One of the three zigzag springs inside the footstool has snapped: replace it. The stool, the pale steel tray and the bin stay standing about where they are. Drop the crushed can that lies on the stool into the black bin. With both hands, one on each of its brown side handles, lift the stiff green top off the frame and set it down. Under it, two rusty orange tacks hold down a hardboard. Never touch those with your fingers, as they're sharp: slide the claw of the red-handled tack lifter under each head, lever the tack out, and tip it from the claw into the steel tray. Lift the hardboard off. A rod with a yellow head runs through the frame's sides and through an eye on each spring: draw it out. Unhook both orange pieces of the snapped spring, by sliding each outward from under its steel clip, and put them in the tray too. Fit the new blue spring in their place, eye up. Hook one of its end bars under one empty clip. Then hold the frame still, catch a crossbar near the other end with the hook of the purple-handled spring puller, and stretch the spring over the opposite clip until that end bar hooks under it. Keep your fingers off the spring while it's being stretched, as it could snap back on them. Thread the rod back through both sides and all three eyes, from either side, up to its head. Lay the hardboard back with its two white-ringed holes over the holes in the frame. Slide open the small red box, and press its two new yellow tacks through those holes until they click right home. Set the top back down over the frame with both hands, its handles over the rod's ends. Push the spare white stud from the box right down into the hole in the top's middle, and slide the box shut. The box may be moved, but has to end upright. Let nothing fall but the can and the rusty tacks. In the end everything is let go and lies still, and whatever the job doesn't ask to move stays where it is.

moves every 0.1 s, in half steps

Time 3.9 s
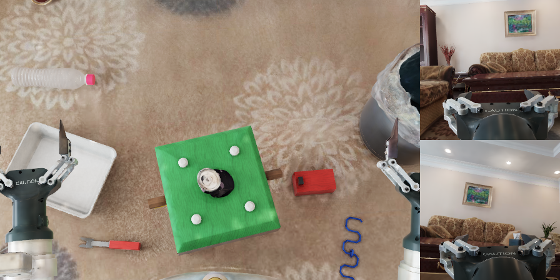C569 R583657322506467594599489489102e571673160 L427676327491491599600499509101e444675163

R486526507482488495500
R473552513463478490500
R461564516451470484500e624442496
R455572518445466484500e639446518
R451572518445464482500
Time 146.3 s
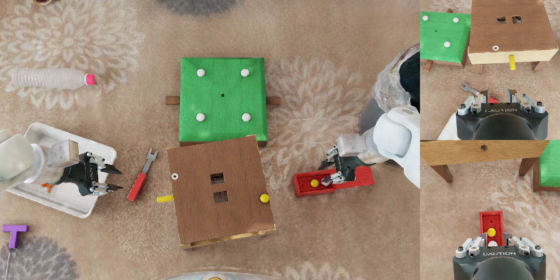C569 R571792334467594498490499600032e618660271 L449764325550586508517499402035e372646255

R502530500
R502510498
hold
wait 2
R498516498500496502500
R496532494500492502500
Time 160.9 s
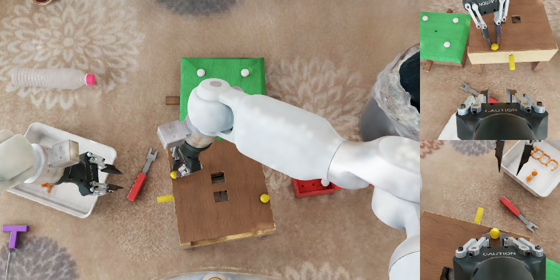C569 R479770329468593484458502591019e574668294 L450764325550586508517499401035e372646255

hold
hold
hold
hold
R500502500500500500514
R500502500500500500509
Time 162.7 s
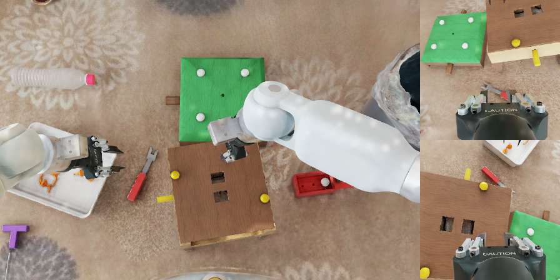C569 R507762343469594511471480594036e601663285 L449766342544586524514520403035e376650259

R612496547528516501500e581502432 L502518632543502516500
R614498549528516499500e573506427 L506526628541502516500
R610502545528516501500 L513542618537502516500e553568532
R609504553528516501500 L519554611537502516500e566578533
R605520559528516499500 L523564607535500512500
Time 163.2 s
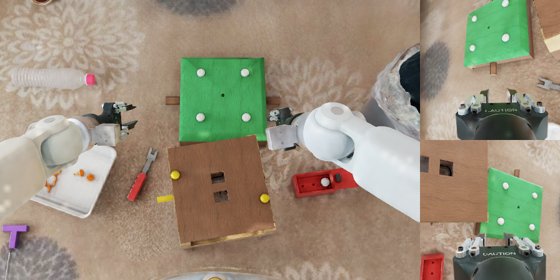C569 R537762358473587540485455588036e616663269 L455774374534577554506556417035e389665268

R597532572530516499500 L521570603533500515500
R588556576526518499500 L518574579525500513500
R578570585524518499500 L519574555516500509500
R556580588524516499500e444562501 L507564528508498508500
R548586588522514499500e424568509 L504554508
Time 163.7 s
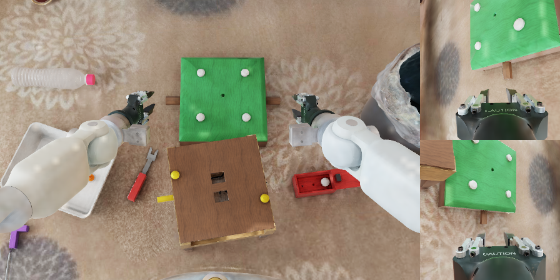C569 R553774378480575563495435576036e612671266 L463788390529568567501570429035e409678277

R533588565516512499500 L498532500
R526580549512512497500 L494512498
R505566524504506498500 L492502500
R490554504 L494502500
R496528500 L496502500
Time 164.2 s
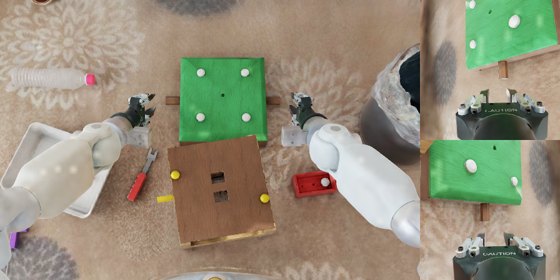C569 R555792389484569570500429570036e594682270 L463792390528569567501570428035e412680278

R500510500 L496500500
hold
hold
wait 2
R474514503 L522516501
R452530506 L544534504
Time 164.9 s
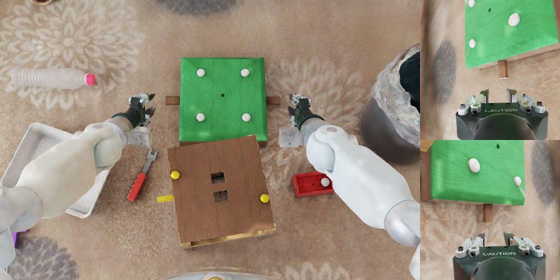C569 R553795389485569571500429570036e590684272 L465793391528568567501570429035e415681279

R444540511 L554542508
R465540518500498500500 L537540516
R493534524 L511534524
R507530524 L503528528
R513516515500502498463 L493516518500496502464
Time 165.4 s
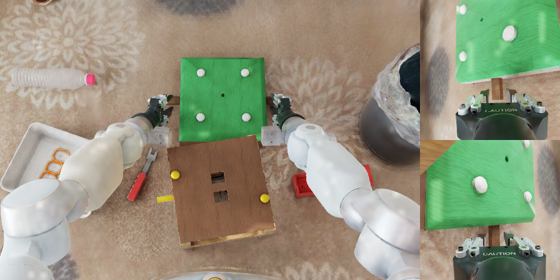C569 R544802393482569570499428570036e572686278 L474802394529568567501570428035e433685283

R514506505500502498463 L488506507500496502464
R510502500500502498475 L492502502500498500476
R510500502500502498479 L492502502500498500478
R510500502500502498478 L490502502500498500478
R510500502500500498478 L490502500500498502478
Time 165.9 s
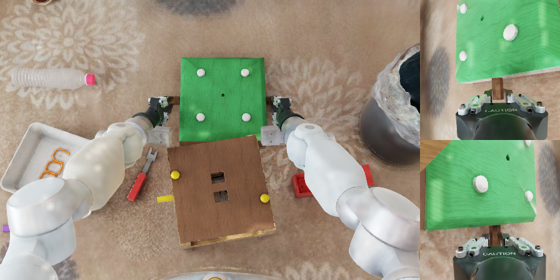C569 R544803394483569570499429570022e570686278 L474802395529568567501570429022e436686283

R510500502 L490502500
R510500502 L492502500
R508500502 L492502502
R508500502 L492502500
R508500502 L492502500
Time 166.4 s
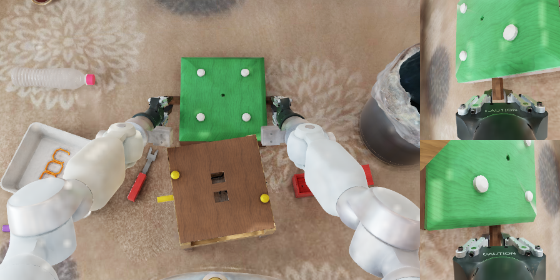C569 R544803394482569570499429570022e570686279 L474802395529568567501570429022e436686283

R508500502 L492502500
R508500502 L492502500
R508500502 L492500500
R508480502 L492480502
R508458504 L492460502
R507424514 L495426514
R505402524 L493404524
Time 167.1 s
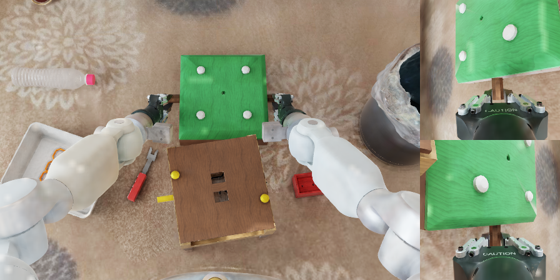C569 R544795393483571569498430571022e583683276 L474794394528570566501569427022e423682282

R505384530 L493384530
R505376530 L493376530
R507362526 L495362526
R507350524 L493350524
R505358516 L493358514e435460485
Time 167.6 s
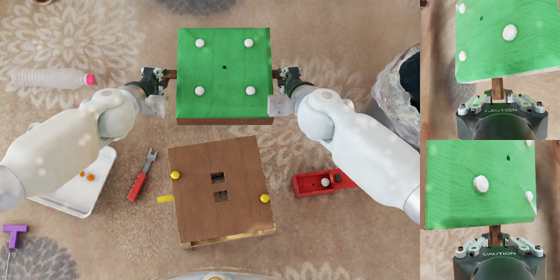C569 R544765397483571569498430571022e601674274 L474764397528570566500569427022e404670281

R506372506e553470484 L492374502e445468478
R504418464504498500490e552486462 L492418456504494498490
R505450432 L490450420504494500490
R503484396502496500490 L490484378500494500490
R503492384502492500490 L490492364502492500490
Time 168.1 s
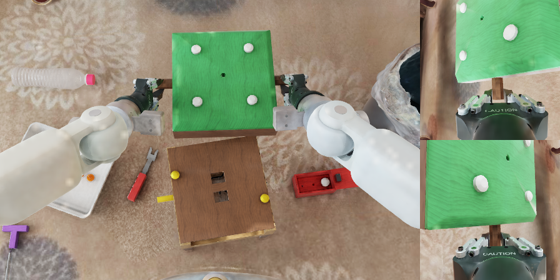C569 R543751380479570569496429571022e615670264 L472751378526569568504569428022e390666269

R503494380502492500490 L491494356502492500490
R502494378502494498490e546496414 L491494356502492500490e458506410
R503494380502494498490e540496410 L492494358502492500490e466506407
R503496380502494500490 L492494358500490500490
R503492386504496500490 L492490366502492500490
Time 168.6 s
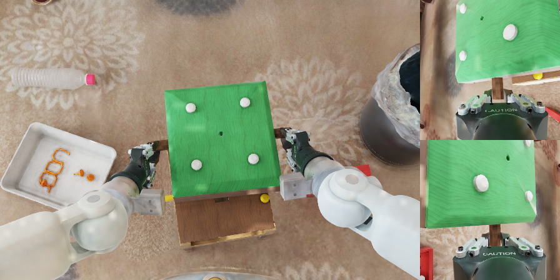C569 R542753347474570567491429570022e626668244 L471752340522569569508569428022e382669244

R501494388504494500490 L490492366502490502490
R500502410 L487500392500488500490e530532334
R501508436500498498490e508498450 L488508422500490498490
R503512478e494516462 L491514474504496500490
R506526500 L492524500
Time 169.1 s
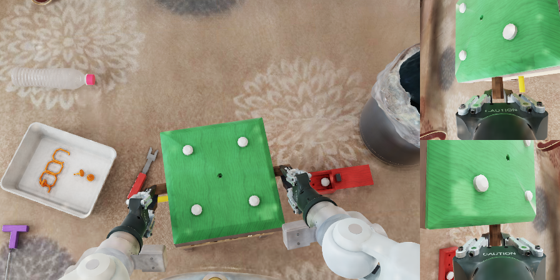C569 R541757328472570566488430570022e629666232 L470756318518570569512568428022e387676214

R507516512 L493512512e519516479
R509500512 L492498510e515510479
R507492512 L492492510
R507492512 L493490512
R507492512 L493490512
R507492512 L493490512
R507492512 L493490512
R507492512 L493490512
R507498514506500500490 L492496510506496502490
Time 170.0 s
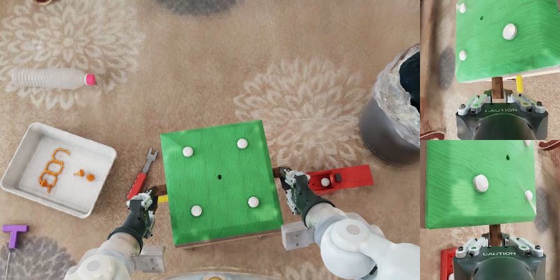C569 R541759328472570565488430570022e628667232 L470758318518570569512569428022e389677211

R505504514510498502490 L492502510508496502490
R504508510508500502490 L492504506508496502490
R504508508 L492506504504496502490e530516459
R506508510 L492506508e536518454
R504504510e489516480 L492504508
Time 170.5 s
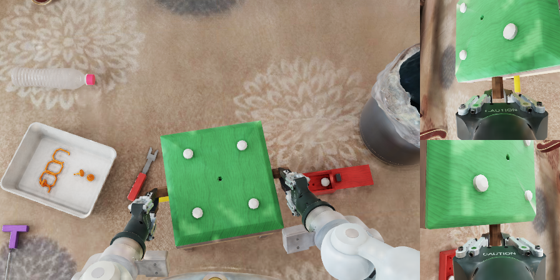C569 R541762329471568567488428568022e627669231 L470761317517568572512571430022e395680204

R504504510e489518478 L490504510
R504504510 L492504510e525512475
R505502512 L493502512e531514469
R505504512 L492502510
R505504512 L490504510
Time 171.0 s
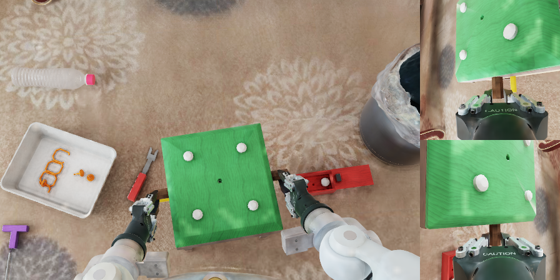C569 R541765328471568567488428568022e625672228 L470764317517568572513571430022e399683200

R505502512e489514484 L490502510e525510479
R505504512e489514482 L493502512e531512473
R504506510 L492504510
R504502510 L492502510
R505500512 L491502512
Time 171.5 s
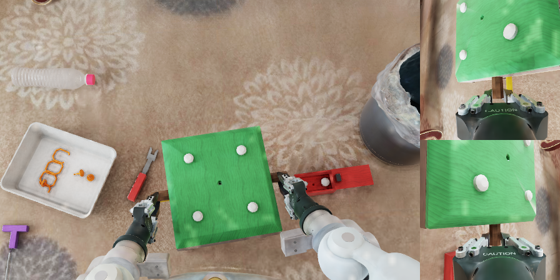C569 R541768328471568567488428568022e624674226 L470767317517568571513570430022e403684196

R503504514 L491504512e527508481
R503504512e489514486 L491502512e531510477
R504504510e489514484 L490502508
R504504510 L492504510
R505502512 L493502512
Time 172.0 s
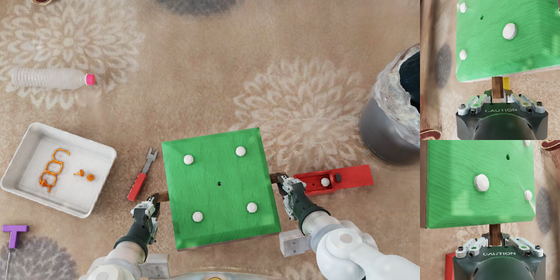C569 R541771328471568568488427567022e622676224 L470770317517567572513571431022e408686194

R500500500500500500490 L500500500500500500490
R500500500 L500500500
hold
hold
hold
R500500500500500500515 L500500500500500500515
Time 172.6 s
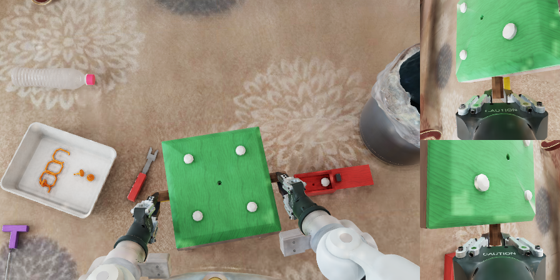C569 R541771329471567568488427567023e621676224 L470770317517567572513571431022e408686194

R500500500500500500515 L500500502500500500515
R500500500500500500513 L500498502502500500513
R494496500500500502505 L504496502
R492496498 L504498500
R492498498 L504498500
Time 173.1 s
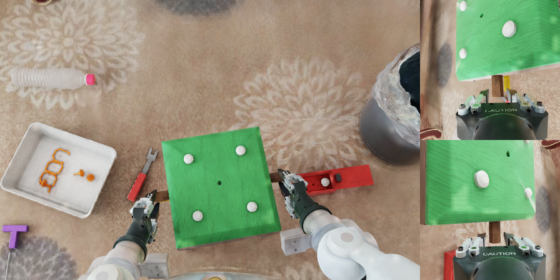C569 R542771329472568568488427567036e621676224 L469770317516567572513571431035e408686194

R494500498 L504498500
R516480493 L481476487
R540458488 L459454476
R554454492498500500500 L437434473
R550462494492498500500 L433424473e454430456
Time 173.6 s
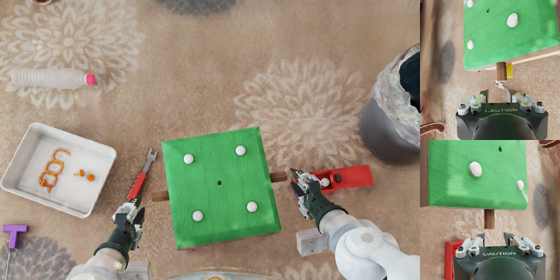C569 R548765328471568567489428568036e627669222 L462763313516567572513571431035e401678189

R556492503474498499500 L425418477e454420456
R567512519460500500500e513478531 L417416478
R582526538452500498500e498500552 L433432485
R592544540444500497500 L456450492
R588566544444502499500 L482474497
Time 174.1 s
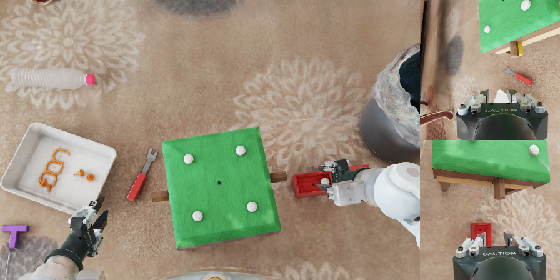C569 R566772329469591529486466593036e628666235 L444746308516567572513571431035e390658181

R584584542446502498500 L494490500
R573596527452502498500
R561592523462504498500
R541574510478504497500
R522554505492504496500
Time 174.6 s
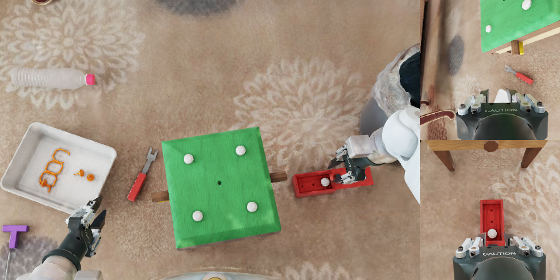C569 R578793334470595498487498599036e613676258 L444745308516567572513571431035e389658181

R512528499
R504510500
hold
hold
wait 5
R494516498500498500500
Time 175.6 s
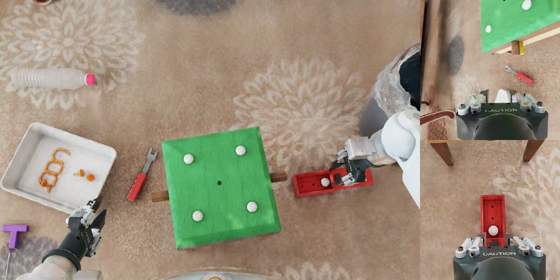C569 R579796334471596498487498599036e611677259 L444745308516567572513571431035e389657181

R490534496
R490538494
R498534496
R502528498
R500526498
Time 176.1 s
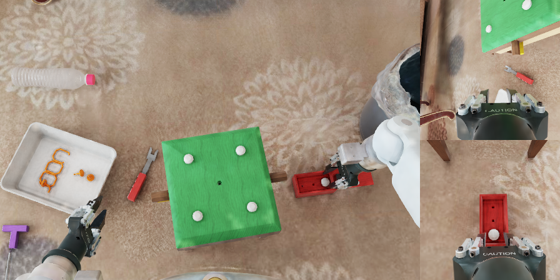C569 R577803334470596498486498599036e607680261 L444745308516567572513571431035e389657181

R502514498
R502504500
R502500500500498500463
R502500500500498500463
R500500500500500500475
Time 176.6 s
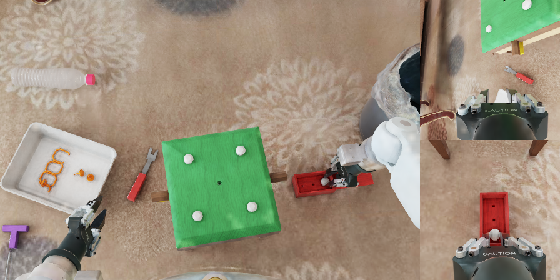C569 R577805334471596497485498599021e605680262 L444745308516567572513571431035e389657181

R500500500500500500479
R500500500500500500479
R500500500500500500479
R500490500
R500482500
R502476500
R502476498
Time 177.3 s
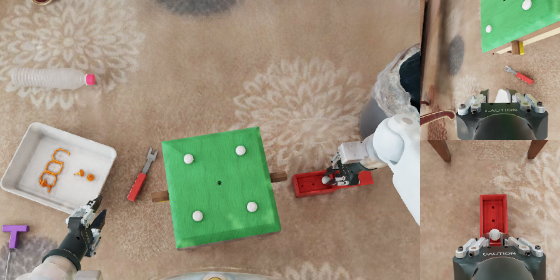C569 R577801334471596497486498599021e607679261 L444745308516567572513571431035e389657181

R500474498
R500474498
R500484500
R502494498
R502500496
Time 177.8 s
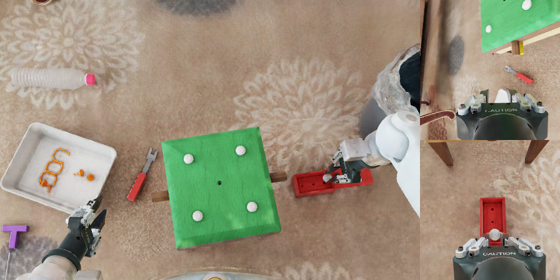C569 R577797334471596497485498599021e610678260 L444745308516567572513571431035e389657181

R502500496
R502500496
hold
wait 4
R500464500
R498428500
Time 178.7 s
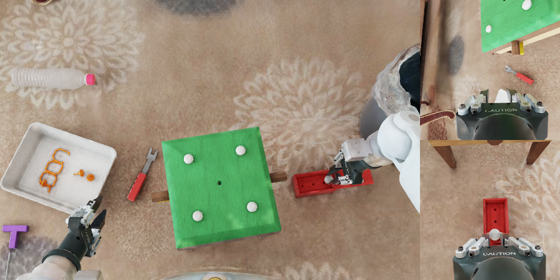C569 R578793333471596496486499599021e612676258 L444745308516567572513571431035e389657181

R478396505502496502490
R454384500502490502490
R434384497502488502490
R428384499502486502490
R426386497504486502490
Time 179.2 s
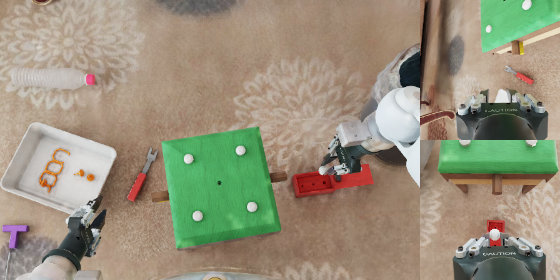C569 R566765331471595494479500598021e620669256 L444745308516567572513571431035e389657181

R428386497504486502490
R414402492502482500490
R400414493504480500490e494476546
R379444486502478502490e479484559
R377468486502476500490
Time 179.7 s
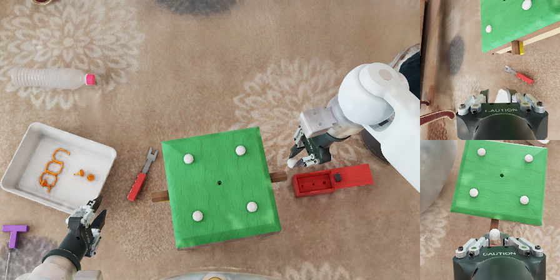C569 R542745328472596490464499593021e618664265 L444745308516567572513571431035e389657181

R369490480500476500490
R369500482500476502490
R377506482502476502490e441496569
R387508485502480500490e441484571
R424518493502484498490
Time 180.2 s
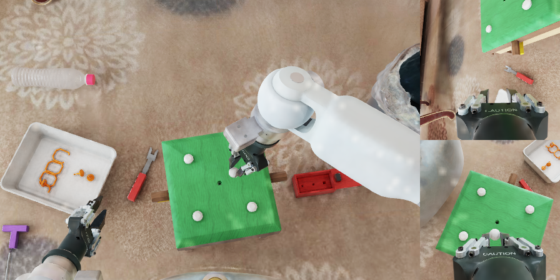C569 R511746323474595485447498585021e604666280 L444745308516567572513571431035e389657181

R446530494500490500490
R480540499
R492544500e491488516
R502528502e499482516
R508508506
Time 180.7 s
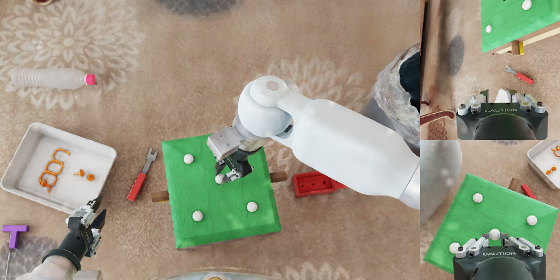C569 R506753322474595484444499583021e599666284 L444745308516567572513571431035e389657181

R502500506
R500500504
hold
R500500504
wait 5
R498504498
R498508496
